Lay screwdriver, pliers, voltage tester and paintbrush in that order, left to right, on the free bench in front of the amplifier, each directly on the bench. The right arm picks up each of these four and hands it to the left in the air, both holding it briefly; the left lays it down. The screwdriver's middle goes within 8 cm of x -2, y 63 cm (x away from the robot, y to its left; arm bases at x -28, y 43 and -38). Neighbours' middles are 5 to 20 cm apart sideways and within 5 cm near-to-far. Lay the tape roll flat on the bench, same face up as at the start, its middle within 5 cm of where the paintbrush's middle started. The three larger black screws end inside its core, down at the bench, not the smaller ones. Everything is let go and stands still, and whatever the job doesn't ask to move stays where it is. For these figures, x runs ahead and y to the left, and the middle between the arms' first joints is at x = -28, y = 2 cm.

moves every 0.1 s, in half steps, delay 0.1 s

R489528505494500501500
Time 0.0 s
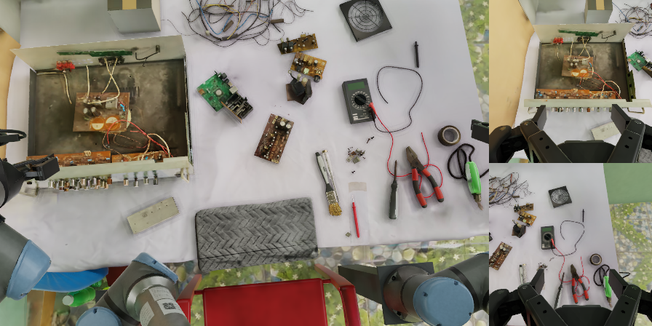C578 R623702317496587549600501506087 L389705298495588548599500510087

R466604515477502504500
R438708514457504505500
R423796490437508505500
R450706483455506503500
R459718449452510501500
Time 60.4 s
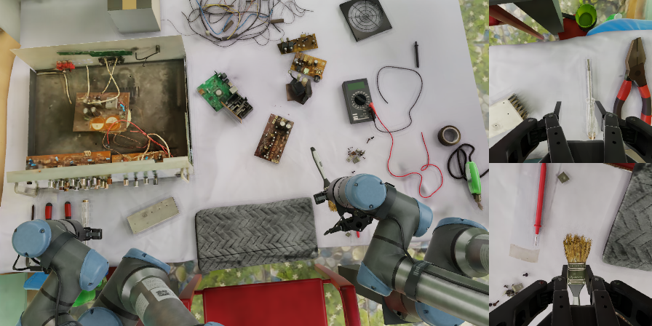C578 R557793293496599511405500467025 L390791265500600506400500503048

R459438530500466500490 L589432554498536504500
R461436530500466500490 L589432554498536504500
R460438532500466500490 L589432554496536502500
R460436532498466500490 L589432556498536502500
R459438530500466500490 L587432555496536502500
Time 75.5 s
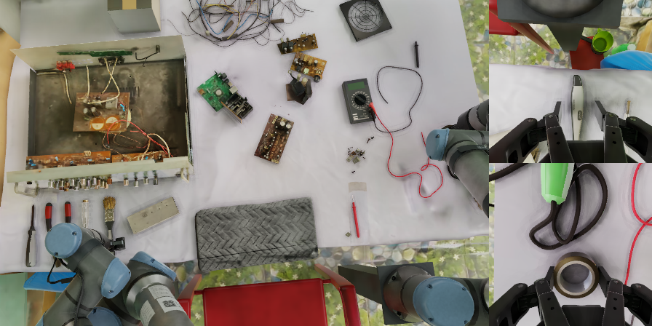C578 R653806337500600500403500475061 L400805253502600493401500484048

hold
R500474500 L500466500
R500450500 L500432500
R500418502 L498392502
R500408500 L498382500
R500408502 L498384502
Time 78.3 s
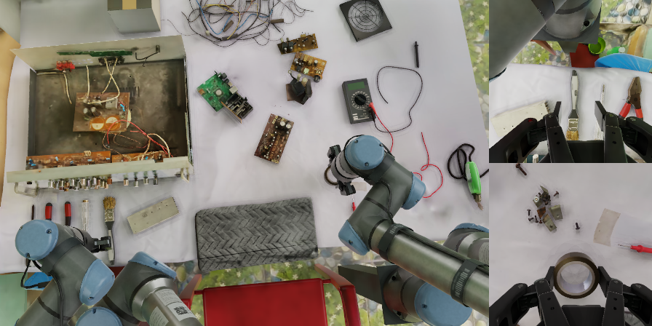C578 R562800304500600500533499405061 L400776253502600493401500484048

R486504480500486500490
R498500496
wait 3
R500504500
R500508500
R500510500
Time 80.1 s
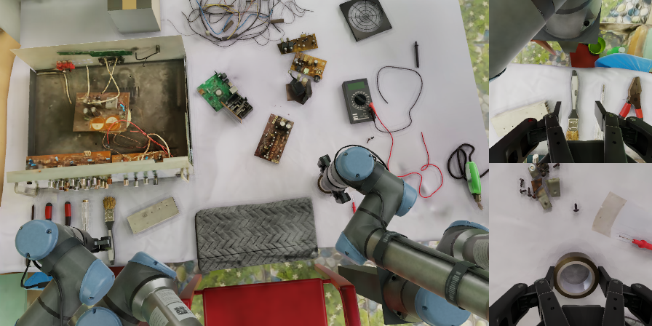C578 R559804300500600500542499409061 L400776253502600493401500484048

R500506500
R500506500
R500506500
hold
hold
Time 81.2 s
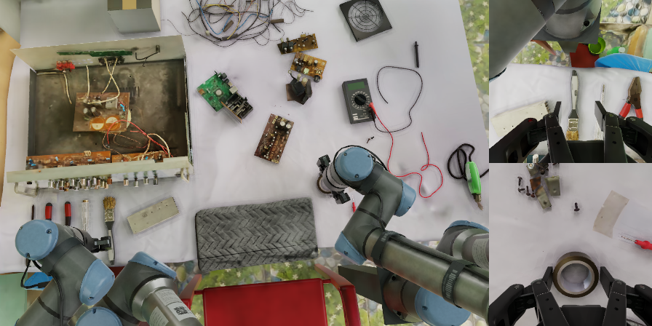C578 R559805300501600499542499409071 L400776253502600493401500484048

R500452502
R500480500
hold
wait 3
R521500512500498500500
R568500537500490500500
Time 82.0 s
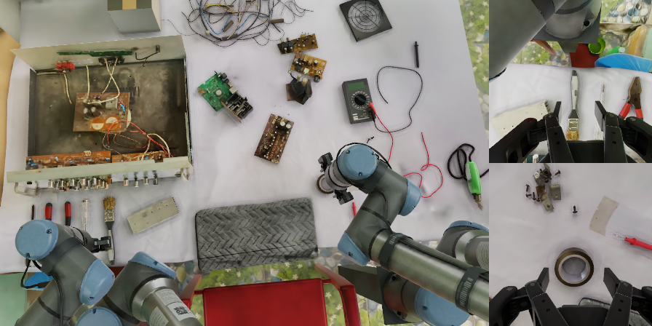C578 R559799300500600500542499409077 L400776253502600493401500484048

R615502556500484500500
R610502548502484502500
R558502522502492500500
R515500506
hold
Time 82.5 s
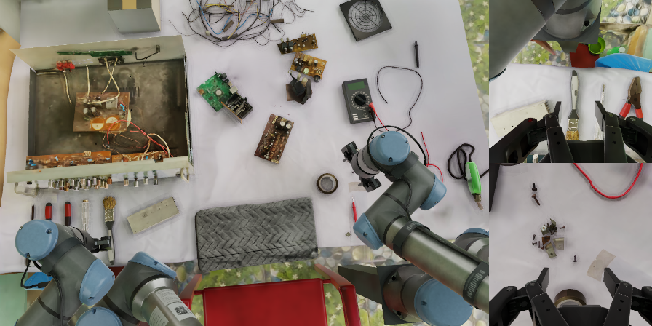C578 R577800308500600500550500413077 L400776253502600493401500484048

hold
hold
R502504500498500500460
R504510502498500500460
R504512502500500500460
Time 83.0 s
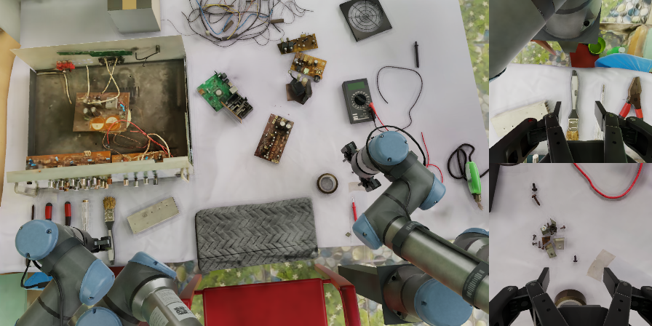C578 R577800308500600500550500413067 L400776253502600493401500484048

R502510502502500502461
R502510500500500500476
R502510500500500500485
R502508500
R502508500
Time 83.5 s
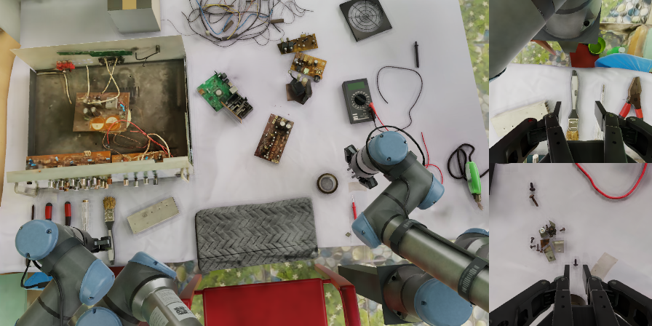C578 R577802308500600500550500413020 L400776253502600493401500484048

R500508500
R500508500
R500506500
R502506500
R502506498
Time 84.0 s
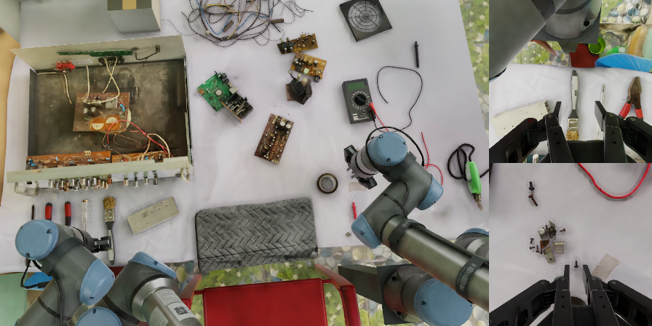C578 R577804308500600500550500413020 L400776253502600493401500484048

R502506498
R500506498
R500508500
R500508500
R500506500
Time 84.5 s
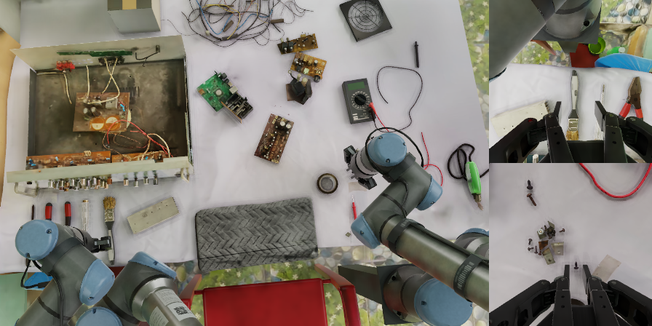C578 R577805308500600500550500413020 L400776253502600493401500484048

R500506500
R502504500
hold
hold
hold
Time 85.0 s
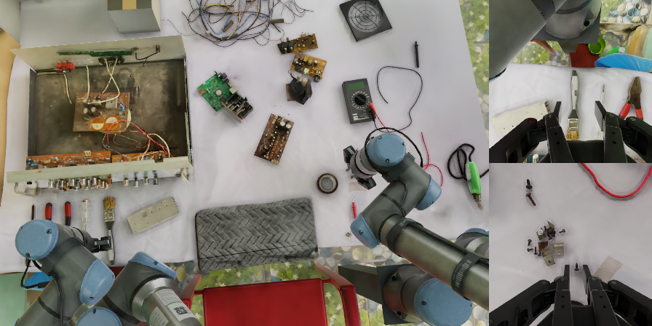C578 R577806309500600500550500413020 L400776253502600493401500484048

hold
R500500498500500500481
R500500500500500500481
R500498500500500500482
R498498500500500500495
R500498500500500500495
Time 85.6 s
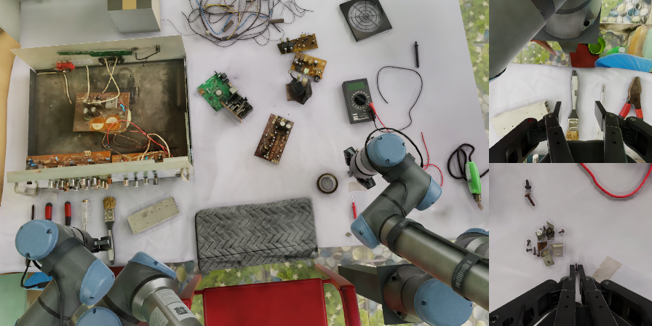C578 R577806308500600500550500413006 L400776253502600493401500484048

R498500500500500500495
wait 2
R500470500
R500440500
R500446502
R500478500
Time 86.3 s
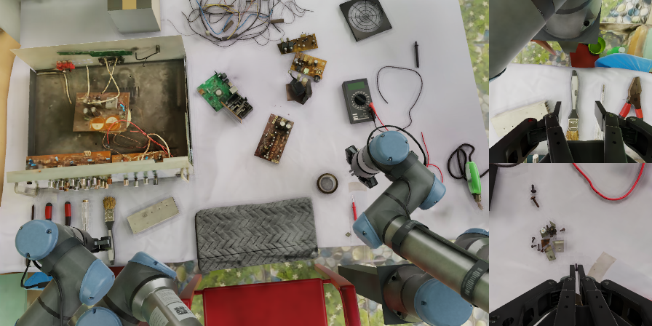C578 R577799308500600500550500413006 L400776253502600493401500484048

hold
hold
R475502491500488500495
R423506470500460500495
R377510447500436500495
R385510446500440500495
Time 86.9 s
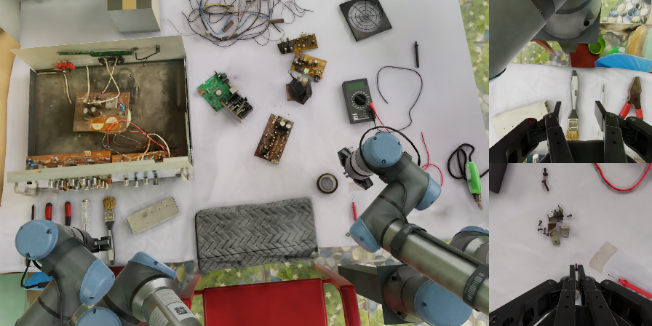C578 R569799305500600500562500421006 L400776253502600493401500484048

R439506469500468500495
R485502492500492500495
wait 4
R498504500
R498508500
R500508500
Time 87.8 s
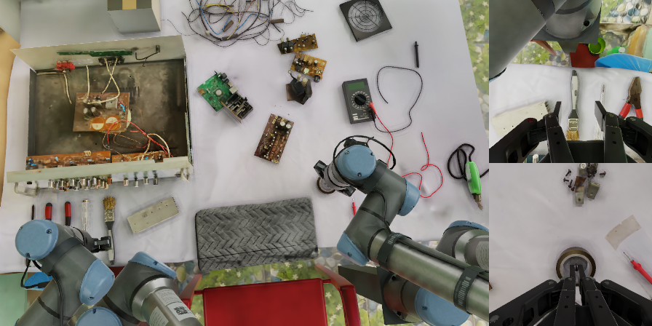C578 R558800300500600500576500435006 L400776253502600493401500484048

R502508498
R502508498
R502510498
R500508498
R500508498
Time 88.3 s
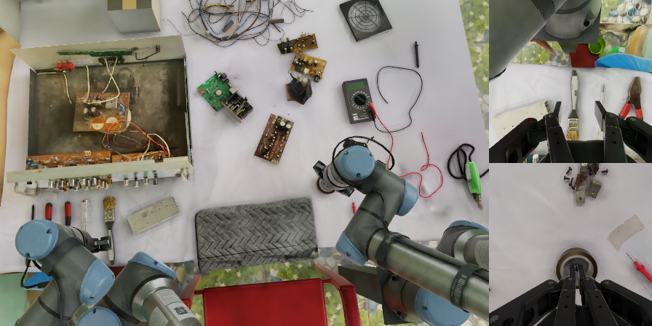C578 R558801300500600500576500435006 L400776253502600493401500484048

R502508498
R502508498
R502506498
R500506500
R502506498
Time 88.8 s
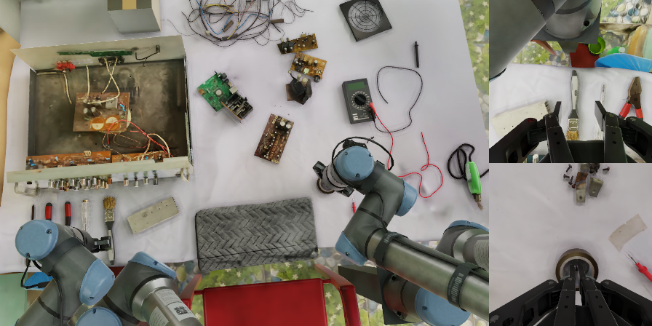C578 R558803300500600500576500435006 L400776253502600493401500484048

R502508498
R502508498
R500508500
R502506500
R502506498
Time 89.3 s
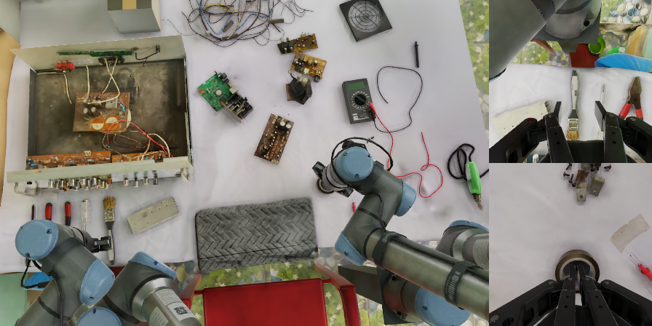C578 R558804300500600500576500435006 L400776253502600493401500484048

R502504498
hold
hold
hold
R500500498498500500514
R500500500498500500505
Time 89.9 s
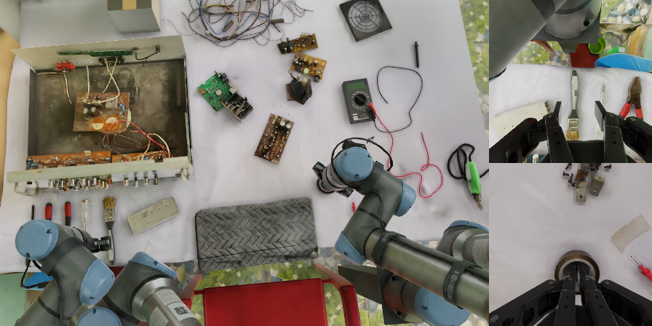C578 R558805300500600500576500435006 L400776253502600493401500484048

R500478500500500500505
R500458500
R498462500
R498484502
hold
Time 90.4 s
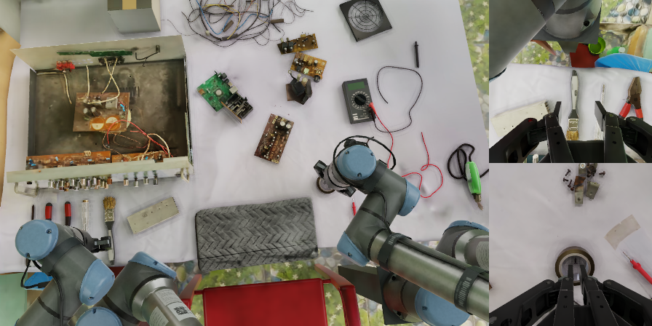C578 R558799300500600500576500435010 L400776253502600493401500484048

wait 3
R505498511
R522496535500498500500
R549494568
R576494595498496500500
R597494609498494500500
